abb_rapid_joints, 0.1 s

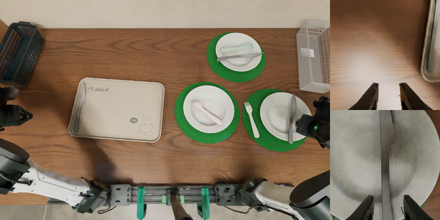R joints -48 86 52 -34 -12 -28, 242 -474 102, 39 -14 -91, -32 -95 0, 30. L joints 54 117 97 -72 21 53, 268 526 122, 27 -24 -93, 0 -97 25, 23. Camera 63 34 785, 33 -1 -95, 0 -100 1
T_ROB_R: MoveAbsJ [-48.2,86.4,52.1,-33.9,-12.4,-27.7], vmax, fine, tool0;
T_ROB_R: g_MoveTo 29.9;
T_ROB_L: MoveAbsJ [53.6,117.2,96.8,-71.9,21.2,53.4], vmax, fine, tool0;
T_ROB_L: g_MoveTo 23.4;

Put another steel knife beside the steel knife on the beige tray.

T_ROB_R: MoveAbsJ [-48.2,86.8,52.4,-34.0,-12.6,-27.8], vmax, fine, tool0;
T_ROB_R: g_MoveTo 29.4;
T_ROB_L: g_MoveTo 22.4;
